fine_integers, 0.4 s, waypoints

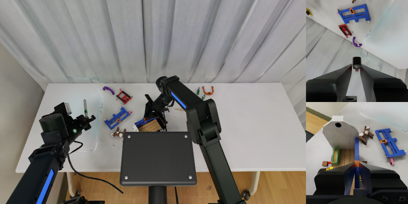R 391 53 92, -36 61 -71, 85 52 2, 8. L 324 287 211, 76 -8 -65, -27 86 -43, 14. Camera 21 13 852, 52 1 -85, 2 -100 0
39145,5318,9155,-11768,-21136,-5083,799,32444,28684,21065,-5530,22340,-3669,1401

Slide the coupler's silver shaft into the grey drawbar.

39144,5331,8825,-11790,-21100,-5083,0,29844,28276,16434,-1353,24377,-2851,0
